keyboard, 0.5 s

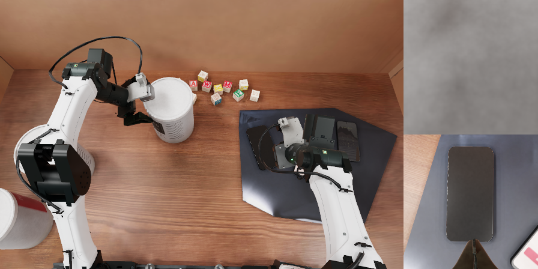R 229 709 270, -12 88 47, 97 1 25, 0. L -177 701 412, 64 76 10, 14 2 -99, 96. Camera 856, -1 91 41, 100 1 0

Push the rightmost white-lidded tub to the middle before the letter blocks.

L> d13 r1 w2 q2 j2 x1
